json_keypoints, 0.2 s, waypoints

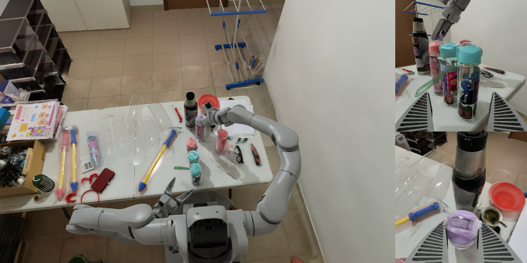R 695 -39 239, 51 33 -79, 54 -84 0, 60. L 320 95 142, 76 -60 -24, -62 -78 1, 115. Camera -167 40 1472, 53 -3 -84, -8 -100 -1
{"right": {"points": [633.5, -79.1, 334.1, 673.5, -5.5, 239.3, 717.1, -72.8, 239.3]}, "left": {"points": [229.0, 167.7, 170.8, 278.5, 42.6, 142.0, 361.9, 148.2, 141.3]}}

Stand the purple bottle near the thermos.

{"right": {"points": [639.4, -51.7, 323.6, 681.2, 18.1, 228.1, 720.1, -44.3, 227.8]}, "left": {"points": [228.9, 167.6, 170.9, 278.3, 42.4, 142.0, 361.9, 148.2, 141.2]}}
